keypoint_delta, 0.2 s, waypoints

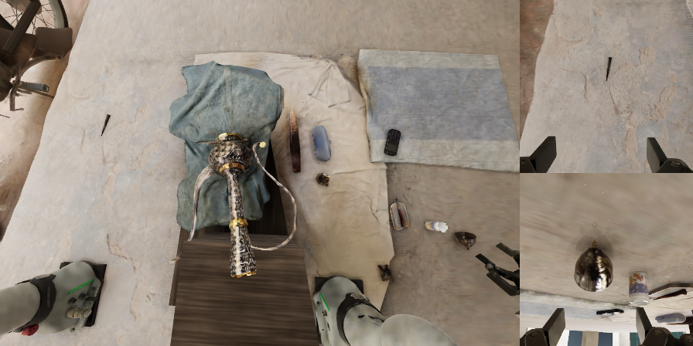R 724 598 -136, -33 59 74, -90 5 -44, 72. L -718 294 89, 3 88 47, 100 -1 -4, 88. Camera 685, -2 98 20, 100 2 0

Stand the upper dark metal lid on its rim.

R510505493518492507501483522
